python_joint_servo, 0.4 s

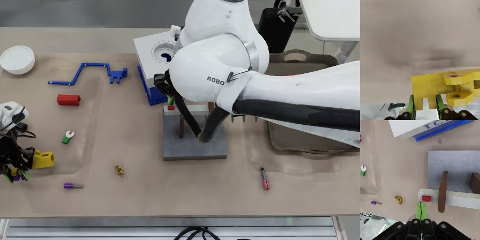R joints 15 -1 24 -116 14 125 32, 433 2 206, 1 27 -96, 3 -96 -27, 0. L joints -6 -27 8 -159 2 116 -7, 278 416 63, -29 -4 -95, 14 -99 0, 33. Camera -13 -7 858, 51 -2 -86, -1 -100 2
right.servo_j([0.267, -0.014, 0.419, -2.018, 0.244, 2.182, 0.555])
right.gripper.move(0.000)
left.servo_j([-0.097, -0.468, 0.145, -2.767, 0.036, 2.016, -0.125])
left.gripper.move(0.033)

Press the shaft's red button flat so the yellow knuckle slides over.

left.servo_j([-0.099, -0.479, 0.137, -2.759, 0.036, 1.999, -0.134])
left.gripper.move(0.000)
